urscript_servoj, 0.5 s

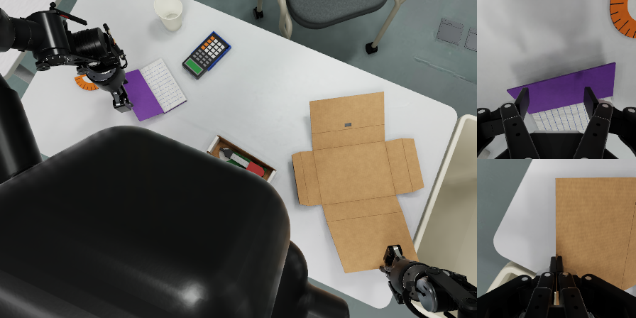R joints 45 -75 -20 104 -17 -4 -22, 144 -424 102, 3 2 -100, 84 55 3, 3. L joints -82 46 42 -88 100 -29 -11, 261 359 81, 0 -5 -100, 75 66 -4, 66. Camera 89 -55 1047, 15 7 -99, 44 -90 0
servoj([0.7939, -1.3075, -0.3443, 1.8213, -0.2882, -0.0653, -0.3809]) # right
rq_move(246) # right
servoj([-1.4389, 0.8111, 0.7299, -1.5355, 1.7381, -0.5011, -0.1905]) # left
rq_move(61) # left

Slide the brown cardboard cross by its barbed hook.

servoj([0.8463, -1.1267, -0.3868, 1.9064, -0.0532, -0.3790, -0.7749]) # right
rq_move(255) # right
servoj([-1.3218, 0.8428, 0.7955, -1.1713, 1.8250, -0.3281, -0.4369]) # left
rq_move(45) # left
